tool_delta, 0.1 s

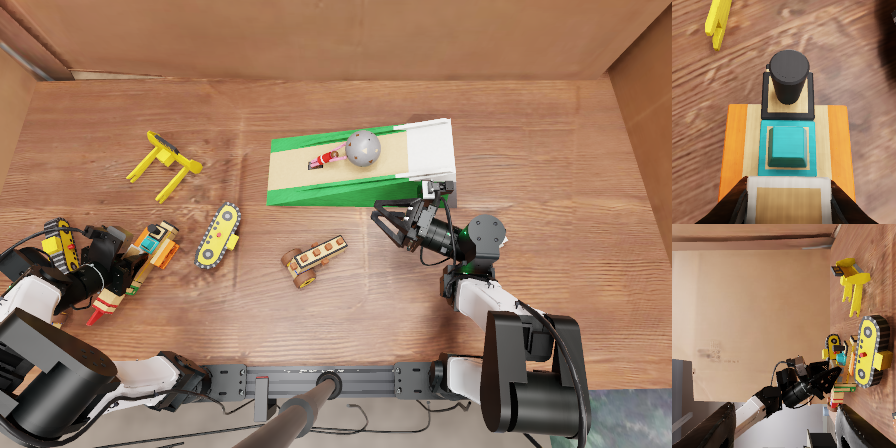R 77 647 247, -92 -1 40, -1 100 0, 44. L -427 784 203, 33 71 62, 88 1 -47, 31. Camera 850, 0 95 33, 100 0 0

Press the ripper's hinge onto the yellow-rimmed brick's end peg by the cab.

R500500500500500500501 L500502501499501500469
